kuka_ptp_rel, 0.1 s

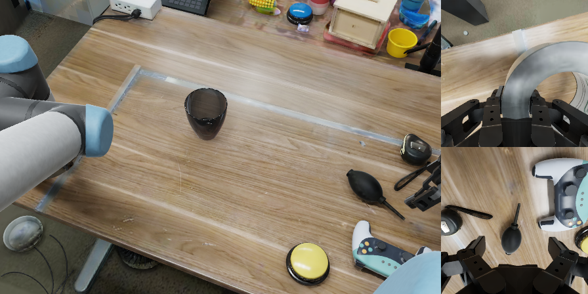R joints -197 -78 109 -122 -75 91, 565 -222 146, 11 24 -97, -95 32 -3, 85. L joints -167 -85 123 -128 -90 -152, 405 479 97, -1 0 -100, 26 97 0, 29. Camera 34 -19 870, 54 20 -81, 35 -94 0

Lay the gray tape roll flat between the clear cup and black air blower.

R: GRIP(84.6)
L: PTP_REL {A1 -2.18, A2 -1.03, A3 -0.88, A4 1.91, A5 0.01, A6 -2.17}
L: GRIP(0.3)
